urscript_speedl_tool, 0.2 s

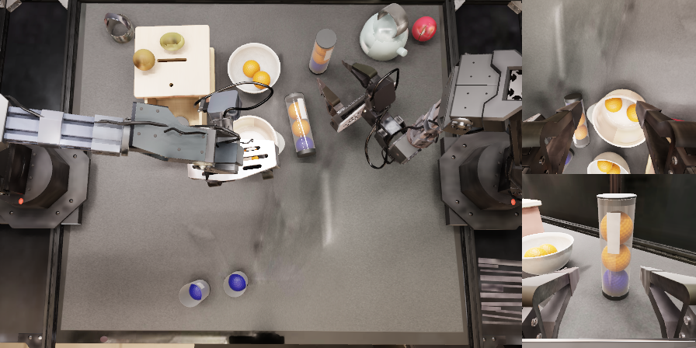R 154 878 374, -61 9 79, 79 1 61, 63. L -19 792 145, 27 96 4, -96 27 -8, 61. Camera 943, 0 98 18, 100 0 0

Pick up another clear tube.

speedl(in_tool([-0.003, 0.006, 0.006, 0.00, 0.01, -0.01]), a=5) # right
rq_move(0) # right
speedl(in_tool([0.000, 0.000, 0.000, 0.00, 0.00, 0.00]), a=5) # left
rq_move(8) # left
